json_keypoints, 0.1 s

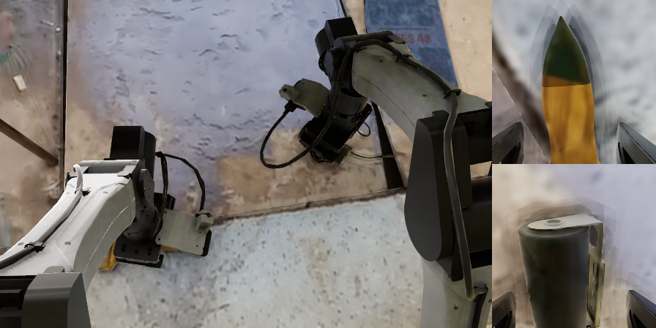R 424 -153 25, 0 1 -100, 72 -69 0, 77. L 280 165 21, -1 0 -100, -97 24 1, 63. Camera 99 34 707, 40 -4 -92, -11 -99 0
{"right": {"points": [423.9, -154.1, 145.3, 389.5, -119.6, 25.4, 459.0, -186.7, 25.1]}, "left": {"points": [281.3, 165.4, 141.1, 239.9, 175.4, 21.6, 320.0, 155.5, 20.7]}}

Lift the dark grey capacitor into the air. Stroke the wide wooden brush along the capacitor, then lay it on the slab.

{"right": {"points": [418.2, -154.3, 137.1, 381.7, -119.7, 17.9, 450.8, -187.0, 16.3]}, "left": {"points": [281.0, 165.7, 139.0, 238.9, 174.5, 19.6, 319.2, 156.4, 18.3]}}
